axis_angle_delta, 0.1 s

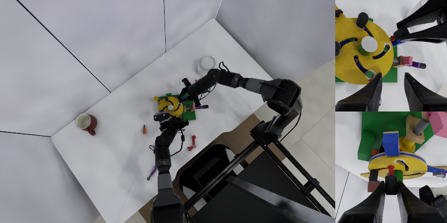R 383 -63 142, 20 65 -73, -97 22 -7, 17. L 321 7 142, 27 -67 -69, -42 -73 55, 32. Camera 240 140 1022, 15 -12 -98, -63 -78 0

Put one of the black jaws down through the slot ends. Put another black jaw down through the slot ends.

right position: -1.1 0.8 -0.6; rotation: 0.63 0.65 -0.42 4.7; gripper: 0.2
left position: 0.0 0.0 0.0; gripper: 3.2
